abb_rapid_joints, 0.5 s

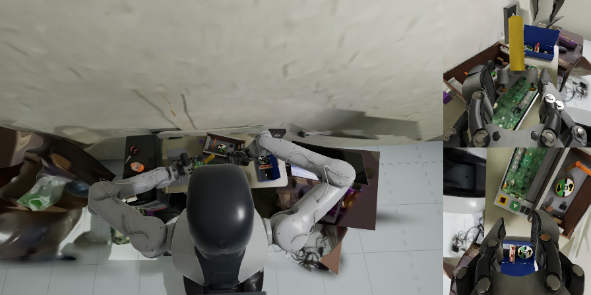R joints 20 -38 -26 -110 -16 -42 39, 345 -106 184, -9 47 -88, 98 19 0, 36. L joints 13 -33 34 -99 35 -12 45, 347 83 163, 32 -95 -8, -94 -32 9, 58. Camera 70 -22 1280, 31 0 -95, -5 -100 -2
T_ROB_R: MoveAbsJ [19.9,-37.7,-26.2,-110.0,-16.0,-41.6,39.0], vmax, fine, tool0;
T_ROB_R: g_MoveTo 36.4;
T_ROB_L: MoveAbsJ [13.1,-33.2,33.8,-98.9,34.8,-11.9,44.8], vmax, fine, tool0;
T_ROB_L: g_MoveTo 58.3;

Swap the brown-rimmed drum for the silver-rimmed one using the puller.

T_ROB_R: MoveAbsJ [20.5,-40.5,-22.9,-108.6,-11.9,-42.5,35.4], vmax, fine, tool0;
T_ROB_R: g_MoveTo 46.3;
T_ROB_L: MoveAbsJ [20.4,-39.9,29.8,-91.6,40.9,-9.1,54.2], vmax, fine, tool0;
T_ROB_L: g_MoveTo 18.2;
